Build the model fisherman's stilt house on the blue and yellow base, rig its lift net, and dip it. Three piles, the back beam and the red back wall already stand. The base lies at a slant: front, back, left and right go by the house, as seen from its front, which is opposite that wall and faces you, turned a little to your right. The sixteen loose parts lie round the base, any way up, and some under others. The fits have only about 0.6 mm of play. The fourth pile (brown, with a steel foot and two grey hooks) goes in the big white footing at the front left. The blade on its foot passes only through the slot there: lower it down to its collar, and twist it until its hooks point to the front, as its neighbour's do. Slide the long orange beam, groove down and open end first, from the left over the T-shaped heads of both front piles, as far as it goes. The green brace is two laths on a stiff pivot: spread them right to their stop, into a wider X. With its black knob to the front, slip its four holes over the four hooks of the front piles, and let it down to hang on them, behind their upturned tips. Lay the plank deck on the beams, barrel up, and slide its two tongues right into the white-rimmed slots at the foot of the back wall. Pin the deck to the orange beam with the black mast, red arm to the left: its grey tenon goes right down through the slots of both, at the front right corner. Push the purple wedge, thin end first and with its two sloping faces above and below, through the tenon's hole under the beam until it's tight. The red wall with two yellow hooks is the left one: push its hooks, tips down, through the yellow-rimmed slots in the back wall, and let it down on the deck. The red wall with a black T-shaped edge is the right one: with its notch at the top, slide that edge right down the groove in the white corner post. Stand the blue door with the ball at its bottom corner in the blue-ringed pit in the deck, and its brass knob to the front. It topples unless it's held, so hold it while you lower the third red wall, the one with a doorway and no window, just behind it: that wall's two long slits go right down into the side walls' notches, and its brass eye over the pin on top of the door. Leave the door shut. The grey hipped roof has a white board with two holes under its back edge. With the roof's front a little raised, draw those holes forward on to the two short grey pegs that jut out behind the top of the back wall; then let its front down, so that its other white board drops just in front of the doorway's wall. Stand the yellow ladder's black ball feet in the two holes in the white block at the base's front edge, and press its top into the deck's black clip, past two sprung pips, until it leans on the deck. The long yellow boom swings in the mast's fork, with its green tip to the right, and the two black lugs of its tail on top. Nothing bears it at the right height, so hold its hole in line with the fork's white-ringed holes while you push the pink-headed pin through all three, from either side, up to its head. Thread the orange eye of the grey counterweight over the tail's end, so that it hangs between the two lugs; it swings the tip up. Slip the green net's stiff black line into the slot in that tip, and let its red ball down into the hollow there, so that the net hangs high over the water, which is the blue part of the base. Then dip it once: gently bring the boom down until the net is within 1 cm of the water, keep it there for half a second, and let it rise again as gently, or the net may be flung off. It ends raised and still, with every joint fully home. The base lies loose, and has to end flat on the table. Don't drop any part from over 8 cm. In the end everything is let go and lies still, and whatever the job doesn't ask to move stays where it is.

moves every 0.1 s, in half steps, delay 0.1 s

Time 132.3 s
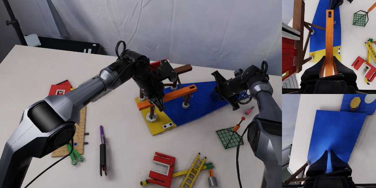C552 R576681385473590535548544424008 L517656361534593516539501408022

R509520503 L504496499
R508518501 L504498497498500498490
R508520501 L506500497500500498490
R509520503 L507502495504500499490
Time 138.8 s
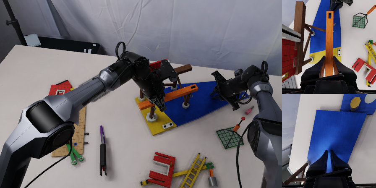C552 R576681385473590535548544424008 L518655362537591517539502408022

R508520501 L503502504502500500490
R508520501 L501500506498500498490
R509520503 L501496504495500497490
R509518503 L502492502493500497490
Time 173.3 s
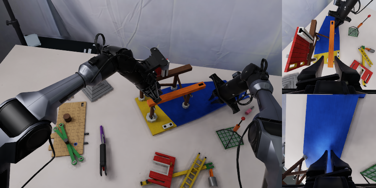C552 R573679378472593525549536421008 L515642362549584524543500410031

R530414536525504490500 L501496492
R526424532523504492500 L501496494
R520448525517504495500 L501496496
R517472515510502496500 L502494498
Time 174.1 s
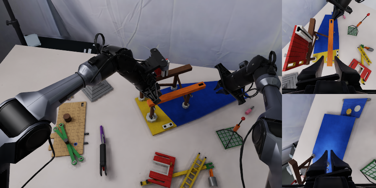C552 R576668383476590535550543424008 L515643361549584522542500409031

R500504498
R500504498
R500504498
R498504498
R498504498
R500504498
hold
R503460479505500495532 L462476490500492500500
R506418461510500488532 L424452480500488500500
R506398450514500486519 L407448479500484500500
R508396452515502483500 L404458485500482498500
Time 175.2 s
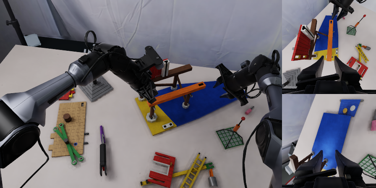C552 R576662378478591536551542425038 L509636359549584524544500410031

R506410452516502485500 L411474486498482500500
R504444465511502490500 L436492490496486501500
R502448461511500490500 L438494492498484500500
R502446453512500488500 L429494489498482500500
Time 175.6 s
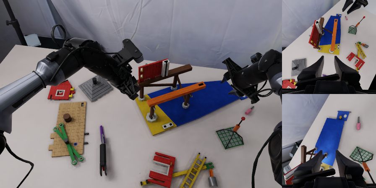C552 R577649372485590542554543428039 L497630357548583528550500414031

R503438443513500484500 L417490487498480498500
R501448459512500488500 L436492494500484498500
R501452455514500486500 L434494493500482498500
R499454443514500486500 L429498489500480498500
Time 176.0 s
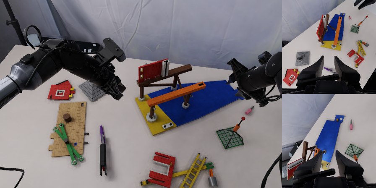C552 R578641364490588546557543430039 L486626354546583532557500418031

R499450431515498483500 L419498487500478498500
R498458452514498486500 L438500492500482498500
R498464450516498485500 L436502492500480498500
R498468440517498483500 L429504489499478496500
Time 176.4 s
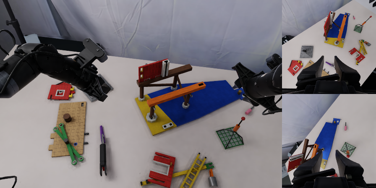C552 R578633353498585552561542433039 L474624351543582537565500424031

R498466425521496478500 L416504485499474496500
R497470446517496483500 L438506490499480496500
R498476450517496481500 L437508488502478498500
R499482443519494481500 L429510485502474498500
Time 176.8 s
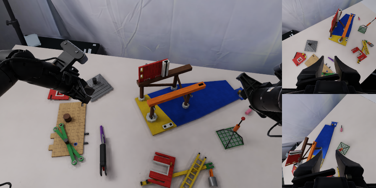C552 R579628342505581559566542437039 L462623349540582542573499431031

R499482433522494476500 L416510484502470498500
R498486452517494481500 L434510491502478498500
R499488460519494481500 L433514489502476498500
R497492460519492481500 L426516484504474499500
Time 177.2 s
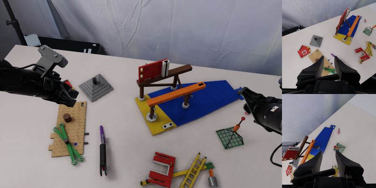C552 R579626332512575566572539442039 L451623346536580548581499441031

R496496452522492476500 L417516479504470497500
R497496468517494481500 L439514488502478500500
R496496474519492481500 L439514486504474499500
R496496476521490478500 L432516479506470497500
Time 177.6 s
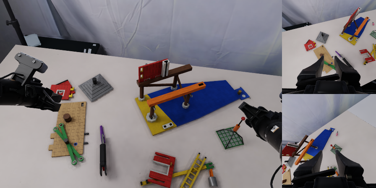C552 R580626325518567572578535448039 L439624342530579554588500453031

R494498475521488478500 L423520476506468497500
R491498483522484474500 L420522473506466497500
R488498490522482472500 L422524468506464497500
R487496496520482474500 L432522471506468499500
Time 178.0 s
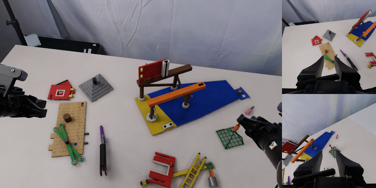C552 R579626322521558579585530456039 L427625338521576561595500468031

R483496507520480476500 L437526464506468499500
R478496516520478474500 L436532458508466499500
R477496518518478477500 L442532459506468499500
R469498532516474477500 L448538456506468497500
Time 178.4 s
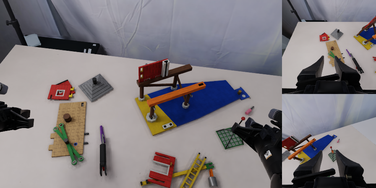C552 R578626322520547586592521467039 L417628331510573568599501485031

R461502547516468475500 L454542453506470497500
R454510562512462476500 L468534469504478499500
R447516572511460478500 L484522487502488500500
R451516561508466485500 L492510499
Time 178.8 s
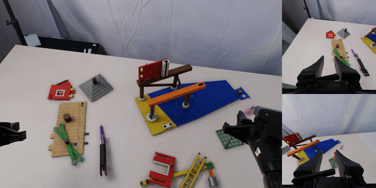C552 R573627330511539591598508484039 L411632324500570571600500500031

R454514564506470489500 L492510501
R455518568505470491500 L494510501
R451528573505468491500 L494510501
R460520551505476495500 L496508501
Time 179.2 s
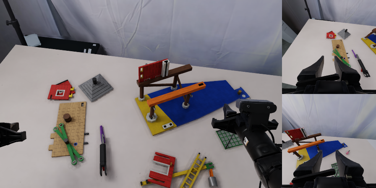C552 R568631339501539592600502498039 L411632324500570572600500500031

R459526547503478495500 L496506501
R460534551502476498500 L498504500
R455544560499474496500
R463532545500478498500
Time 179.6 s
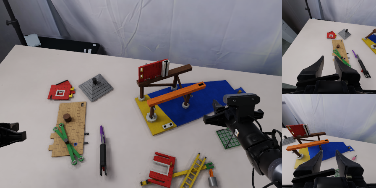C552 R562638349490540591599498512039 L410633324499569572600500501031

R464536540500480500500
R462546543498480500500
R459558547498478502500
R465542534498482502500
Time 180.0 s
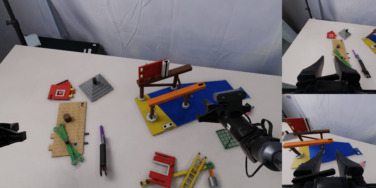C552 R558647357481543588597497522039 L410633324499569572600500501031

R465544532500484502500
R463550535498484502500
R460564539496482503500
R468546528498486502500
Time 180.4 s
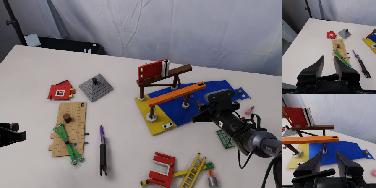C552 R554657363474546585595497530039 L410633324499570572600500501031

R468538528501488504500
R471534531501490504500
R472526529501492504500
R474520527503496504500
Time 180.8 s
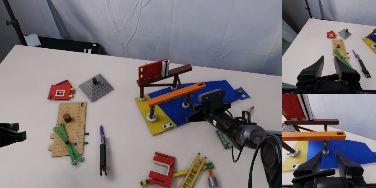C552 R551665367470548583594498535039 L410633324499570572600500501031

R476514526
R476510526
R483504521
R485502517
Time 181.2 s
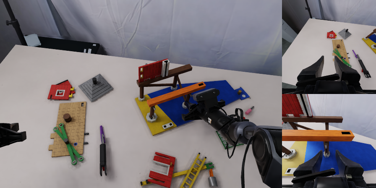C552 R548668371468548582593498537039 L410633324499570572600500501031

R487502516
R487502516
R487504516
R487504516
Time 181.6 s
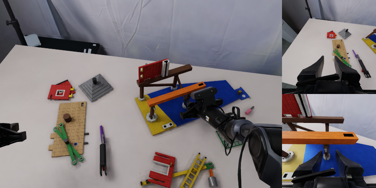C552 R547669374468547582593498538039 L410633324499570572600500501031

R488506514
R489504510
R493502505
R494498503
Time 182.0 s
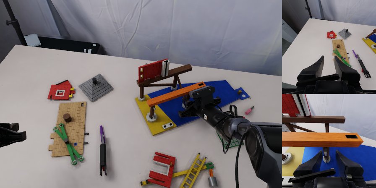C552 R546670376468547582593498538039 L410633324499570572600500501031

R494498501
R494498501
R492498501
R494498501
R496498501
hold
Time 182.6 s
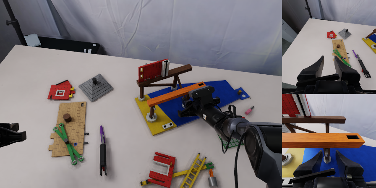C552 R546670376468547582593498537039 L410633324499570572600500501031

hold
R498498500500498500460
R498500500500498500460
R498500500500500500475
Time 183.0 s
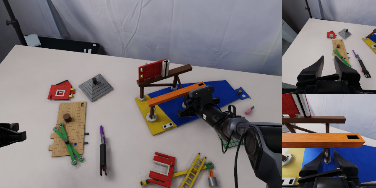C552 R546670376468547582593499537026 L410633324499570572600500501031

R504498501500500500487
R504498501500500500487
R504498501500500500487
R504498501
R504498501
R504498501
R504498501
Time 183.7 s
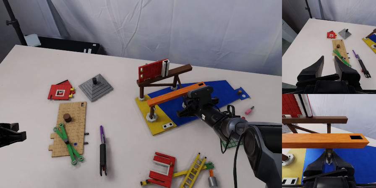C552 R544670376467547582593500538015 L410633324499570572600500501031

R504498501
R504498501
R504498501
R504500501
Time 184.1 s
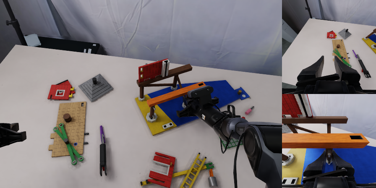C552 R544670376466547582592500538015 L410633324499570572600500501031

R504500501
R504498501
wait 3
R487498494
R471496485
R458498479502502500490
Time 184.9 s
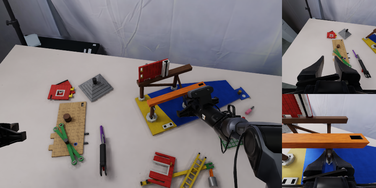C552 R544670376467547582592500538015 L410633324499570572600500501031

R447498472
R436498468500500500490
R425498464
R415498461
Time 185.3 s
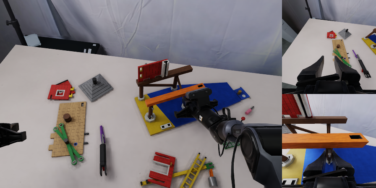C552 R544670374471546584594500533015 L410633324499570572600500501031

R408498460500492500490
R402498458500490500490
R397498456500488500490
R395498455500488500490
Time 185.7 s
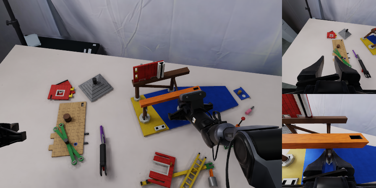C552 R538670371475547585596500528015 L410633324499570572600500501031

R395498455502486500490
R410498460502486500490
R415498461502486502490
R417498461502486500490
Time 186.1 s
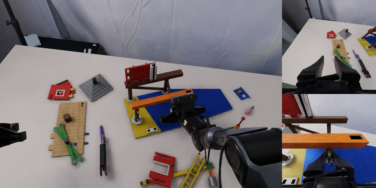C552 R532670369476547585596500527015 L410633324499570572600500501031

R417498461502486500490
R423498464500484500490
R425498466500484500490
R425498466500484500490
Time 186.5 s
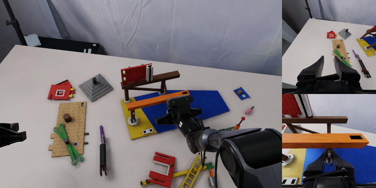C552 R528670367477547585596500526015 L410633324499570572600500501031

R423498464500484500490
R423498462502484500490
R423498462502484500490
R427498465502484500490
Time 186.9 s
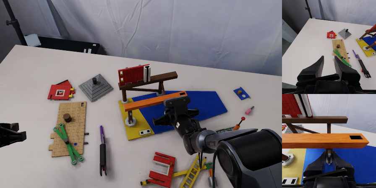C552 R526670366477547585597500526015 L410633324499570572600500501031

R434498466500484500490
R438498470502484500490
R441498471502484500490
R441498471502484500490
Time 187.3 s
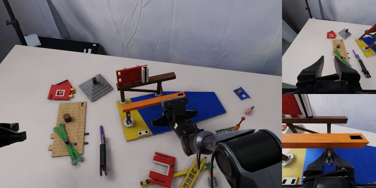C552 R524670366477547585597500526015 L410633324499570572600500501031

R441498471500484500490
R447498474500484500490
R458498481500488500490
R471498487500492500490
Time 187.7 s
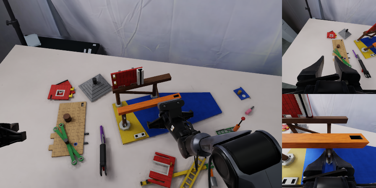C552 R520670363474547585596500530015 L410633324499570572600500501031

R480498491502494498490
R487498496
R494498499
hold
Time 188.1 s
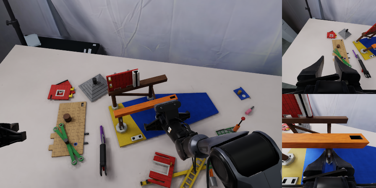C552 R517670362472547584595500532015 L410633324499570572600500501031

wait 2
R496500501500498500490
R490500500500496500490
R488502500
R484500501500494500490
R480500499500492500490
R482502501500494500490
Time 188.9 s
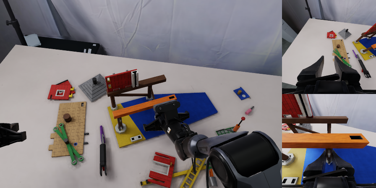C552 R516670362471547583594500533015 L410633324499570572600500501031

R484500501
R488500502
R492500503
R495500505
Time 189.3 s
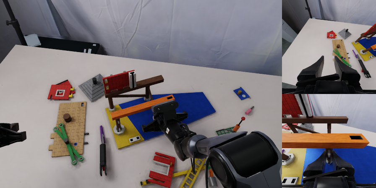C552 R514670361469547583594500535015 L410633324499570572600500501031

R497500505
R497500505
R497500505
R499500504
R501500504
